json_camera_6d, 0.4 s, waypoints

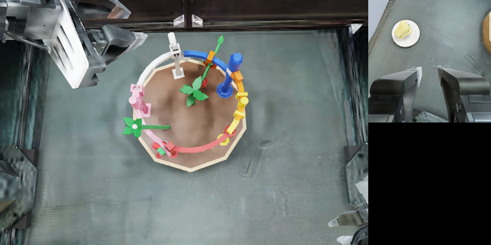R 259 182 474, -45 38 81, -39 -90 21, 21. L -70 -127 371, 70 -22 67, -48 -85 21, 37. Camera 718, -1 -22 -98
{"right": {"position": [0.259, 0.182, 0.474], "rotation": [-0.808, 0.218, -0.548, -0.385, -0.899, 0.210], "gripper": 0.021}, "left": {"position": [-0.070, -0.127, 0.371], "rotation": [-0.526, 0.472, 0.707, -0.476, -0.853, 0.215], "gripper": 0.037}}

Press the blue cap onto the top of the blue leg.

{"right": {"position": [0.259, 0.182, 0.474], "rotation": [-0.808, 0.218, -0.548, -0.385, -0.899, 0.210], "gripper": 0.022}, "left": {"position": [-0.195, -0.107, 0.436], "rotation": [-0.567, 0.605, 0.558, -0.621, -0.760, 0.193], "gripper": 0.038}}
